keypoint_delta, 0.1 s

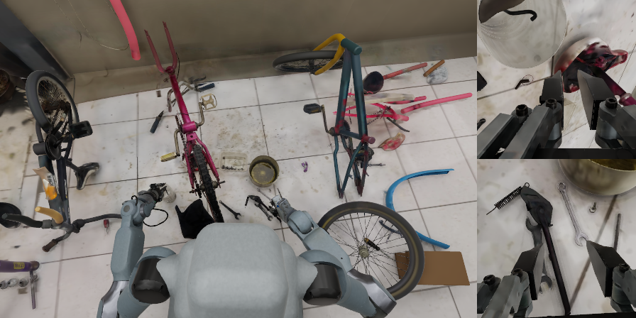R 183 1336 230, -25 88 41, 82 -3 57, 41. L -370 1249 311, 14 81 56, -21 -53 82, 15. Camera 1463, 0 94 34, 100 0 0

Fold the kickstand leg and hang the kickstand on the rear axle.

R496509506507505488495505489 L500500500501502497499497504
